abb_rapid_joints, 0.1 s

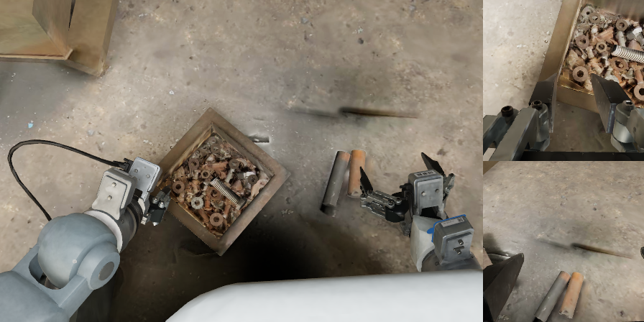R joints -113 72 28 123 12 -14 2, 311 -213 231, 81 13 -57, 16 -99 1, 101. L joints 84 -43 -4 -119 -43 43 -16, 308 169 158, 45 -25 -86, -46 -89 2, 31. Camera 106 40 1189, 22 -1 -98, -6 -100 0
T_ROB_R: MoveAbsJ [-113.3,72.2,28.4,123.0,11.5,-14.4,1.9], vmax, fine, tool0;
T_ROB_R: g_MoveTo 101.4;
T_ROB_L: MoveAbsJ [84.2,-42.7,-4.3,-119.0,-42.5,43.2,-16.1], vmax, fine, tool0;
T_ROB_L: g_MoveTo 30.7;

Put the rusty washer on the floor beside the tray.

T_ROB_L: MoveAbsJ [56.8,-33.4,24.3,-114.4,-59.7,43.2,-24.5], vmax, fine, tool0;
T_ROB_L: g_MoveTo 30.4;
